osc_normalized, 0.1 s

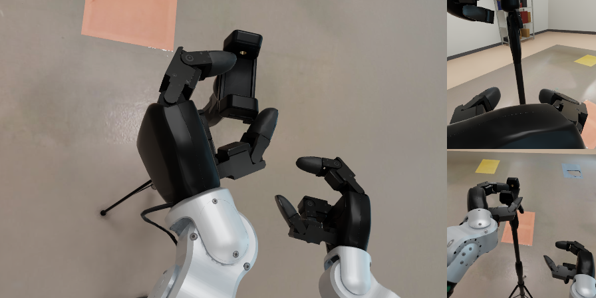R 338 -68 812, 63 76 -18, 76 -65 -10, 52, tips -15 50 122, -17 111 119, -46 42 50. L 417 50 950, 59 -81 -1, 81 59 3, 48, tips 20 53 120, 24 115 121, 51 44 51. Camera 310 190 1270, 15 -33 -93, -7 -94 32

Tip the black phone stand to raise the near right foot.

[-0.002, -0.004, -0.001, 0.000, 0.000, 0.000, -0.24, 0.000, 0.000, 0.000, 0.000, 0.000, 0.000, 0.000, 0.000, 0.000, 0.055, 0.078, -0.004, -0.021, 0.010, 0.005, 0.05, 0.000, 0.000, 0.000, 0.000, 0.000, 0.000, 0.000, 0.000, 0.000]
